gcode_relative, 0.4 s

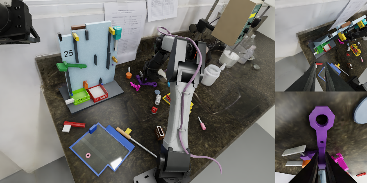R 440 -379 30, 9 25 -96, -93 36 1, 11. L 384 57 341, 46 -43 -78, -32 -90 30, 17. Camera -34 6 597, 54 -41 -74, -41 -89 20

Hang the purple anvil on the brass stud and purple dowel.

T1 G91 G1 X-6.9 Y-15.2 Z28.9 A-8.1 B-5.9 C9.7 S0.0
T2 G91 G1 X0.0 Y0.0 Z0.0 A0.0 B0.0 C0.0 S16.2
